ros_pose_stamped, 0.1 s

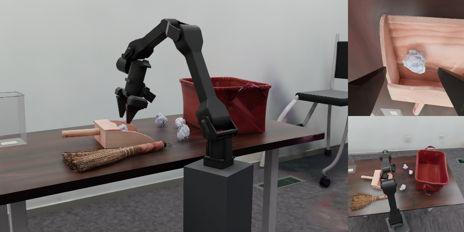R 427 -54 73, 20 19 -96, -89 44 -9, 76. Camera -568 901 338, 62 -76 -19, -78 -63 0
pose: {position: {x: 0.4269, y: -0.0542, z: 0.0735}, orientation: {x: -0.526, y: 0.839, z: 0.030, w: 0.136}}
gripper: {position: 0.0764}

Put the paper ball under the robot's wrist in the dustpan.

pose: {position: {x: 0.4255, y: -0.0939, z: 0.0698}, orientation: {x: -0.573, y: 0.814, z: -0.021, w: 0.094}}
gripper: {position: 0.0761}
